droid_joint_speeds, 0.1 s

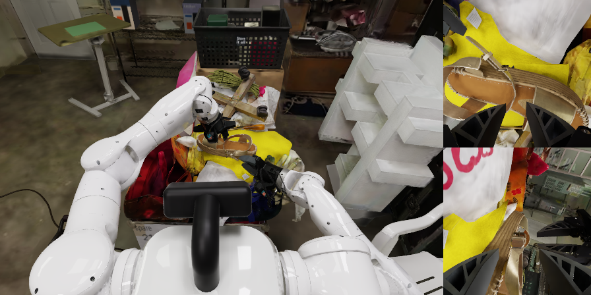R joints -80 -46 68 -97 -68 -29 -2, 513 -99 464, 62 77 -15, -15 30 94, 44. L joints 6 -77 -18 -60 29 -46 -74, 590 -10 502, 29 -24 -93, 6 97 -23, 33. Camera -162 -18 1173, 72 0 -69, 1 -100 0

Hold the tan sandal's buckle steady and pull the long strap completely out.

[0.18, -0.17, -0.12, 0.14, -0.08, 0.00, 0.07, 0.58, 0.07, -0.04, 0.04, 0.03, 0.15, 0.03, 0.11, 0.72]
